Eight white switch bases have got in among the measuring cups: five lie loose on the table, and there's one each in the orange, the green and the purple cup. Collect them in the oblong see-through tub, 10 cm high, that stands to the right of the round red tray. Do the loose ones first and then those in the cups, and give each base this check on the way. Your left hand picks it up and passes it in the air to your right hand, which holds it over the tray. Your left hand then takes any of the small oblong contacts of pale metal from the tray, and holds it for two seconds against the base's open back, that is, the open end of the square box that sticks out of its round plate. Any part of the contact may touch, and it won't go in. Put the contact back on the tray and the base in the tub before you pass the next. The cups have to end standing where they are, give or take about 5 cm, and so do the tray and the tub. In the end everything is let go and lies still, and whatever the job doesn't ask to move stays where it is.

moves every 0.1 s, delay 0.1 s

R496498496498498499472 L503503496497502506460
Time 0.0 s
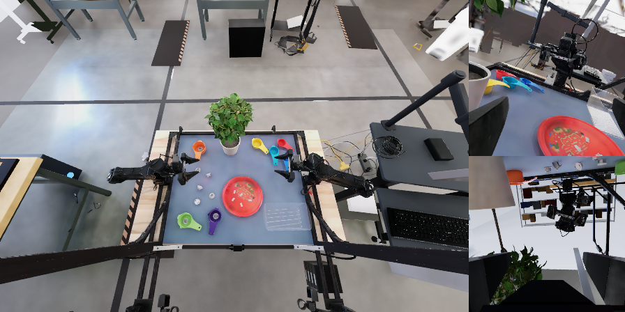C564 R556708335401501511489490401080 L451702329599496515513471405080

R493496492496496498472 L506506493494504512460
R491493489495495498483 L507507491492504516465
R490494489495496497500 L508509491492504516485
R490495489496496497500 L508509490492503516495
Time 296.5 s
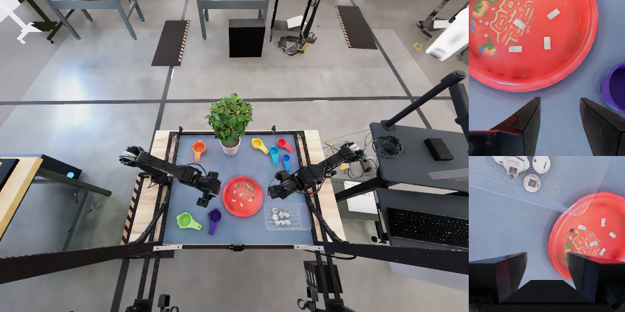C564 R556712298470595502410472467044 L474723296543589487470501405030

R496493513502493508500
R496493512502493508500
R496494513502493508500
R496494513502493508500
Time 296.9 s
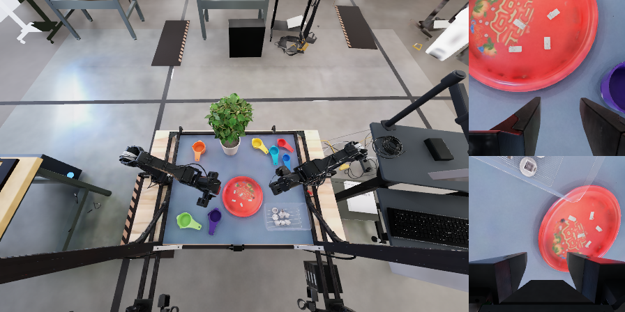C564 R554710303460592501417464458044 L474723296543589487470501405030

R496494512503493507500
R496493511503494507500
R498496507502496505500
R498497507501496504500
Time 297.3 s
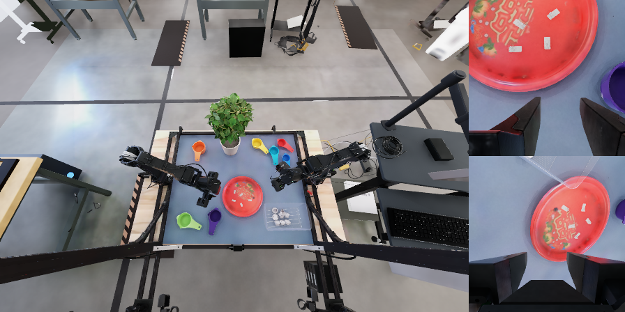C564 R553707308452588500424458450044 L474723296543589487470501405030

R498496507501496504500
R498496508502496504500
R498496507502497504500
R498496507501497503500
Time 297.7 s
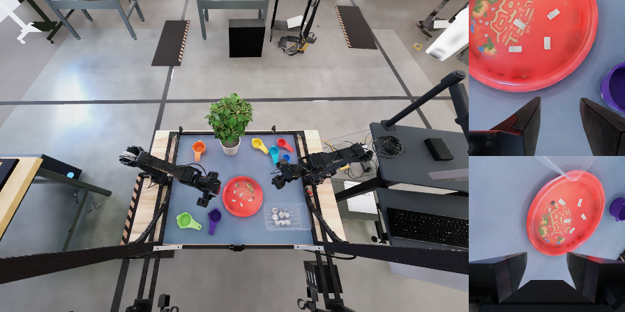C564 R552706310447585499428455447044 L474723296543589487470501405030

R498497506501497503500
R498497504501498503500
R499498503
R499497503501499502500
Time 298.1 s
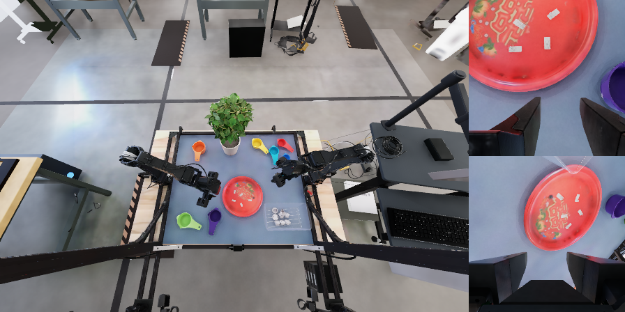C564 R551705312445583499431453444044 L474723296543589487470501405030

R499498504501498502500
R498498504501498502500
R499498504
R499498504500498502500
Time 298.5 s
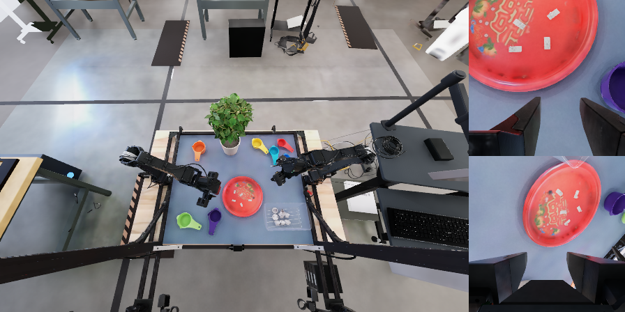C564 R551704314443582499433453443044 L474723296543589487470501405030

R498497504
R499498504501498502500
R499497503
R499497504501499502500
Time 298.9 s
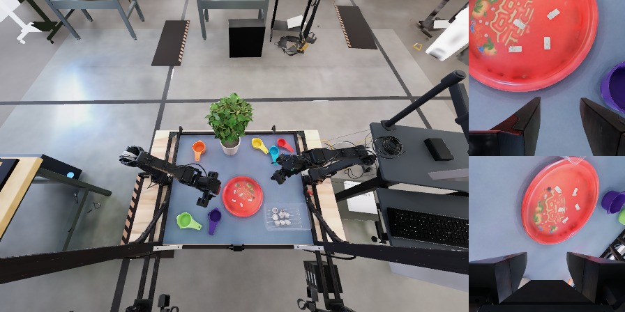C564 R550703316441581498436451441044 L474723296543589487470501405030

R499497504501498502500
R499499503
hold
hold
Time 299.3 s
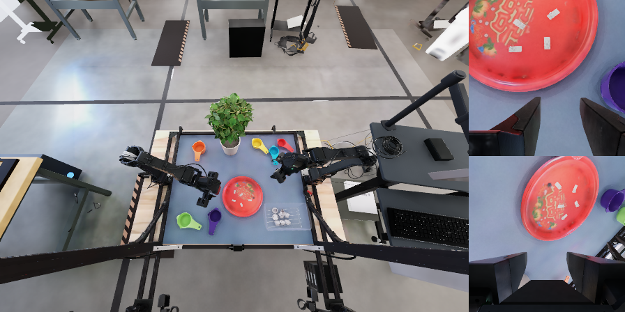C564 R550702317440580498437451439044 L474723296543589487470501405030

hold
hold
hold
hold
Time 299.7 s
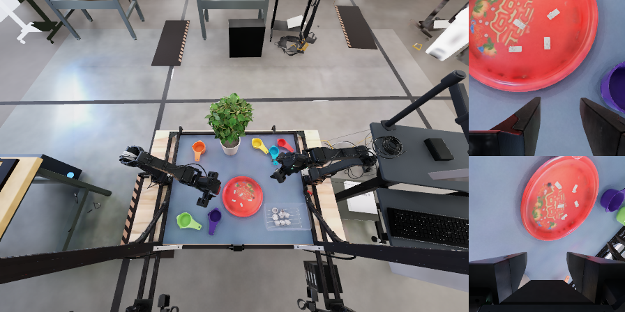C564 R550702317440580498438451439044 L474723296543589487470501405030

hold
hold
hold
hold
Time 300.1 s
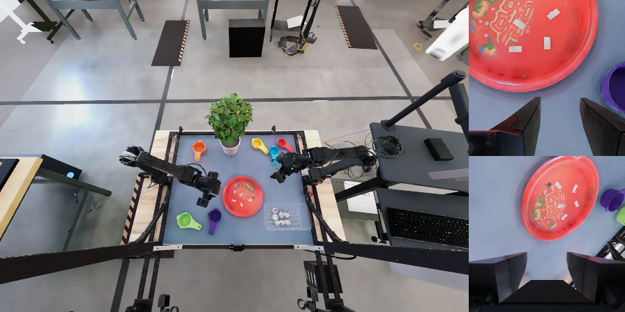C564 R550703317440580498438451439044 L474723296543589487470501405030

hold
hold
hold
hold
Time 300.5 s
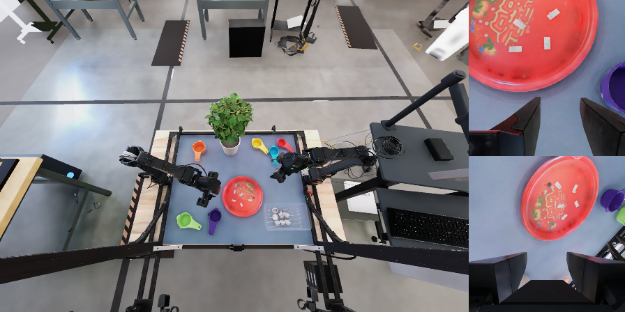C564 R550703317440580498438451439044 L474723296543589487470501405030

done
